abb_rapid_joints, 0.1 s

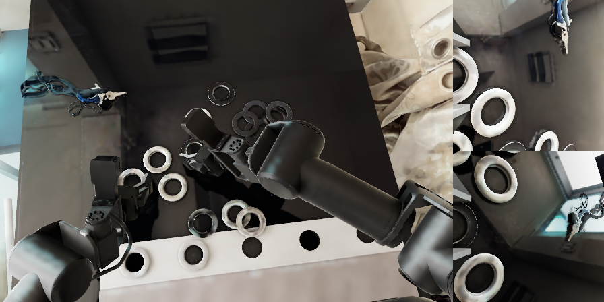R joints -32 -14 57 -88 -35 48 -6, 456 93 23, 45 53 -72, 76 -65 0, 53. L joints 9 50 -24 -116 56 30 30, 400 239 22, 70 -12 -71, -17 -99 0, 65. Camera 152 52 843, 33 -4 -94, -12 -99 0
T_ROB_R: MoveAbsJ [-31.9,-14.1,56.6,-88.3,-35.3,47.8,-6.1], vmax, fine, tool0;
T_ROB_R: g_MoveTo 52.8;
T_ROB_L: MoveAbsJ [8.6,49.6,-23.9,-116.2,56.5,30.2,29.9], vmax, fine, tool0;
T_ROB_L: g_MoveTo 64.8;

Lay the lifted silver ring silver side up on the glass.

T_ROB_R: MoveAbsJ [-32.2,-14.6,57.2,-88.1,-35.3,47.1,-5.5], vmax, fine, tool0;
T_ROB_R: g_MoveTo 30.0;
T_ROB_L: MoveAbsJ [8.6,49.5,-24.1,-116.2,56.4,30.2,29.9], vmax, fine, tool0;
T_ROB_L: g_MoveTo 80.1;
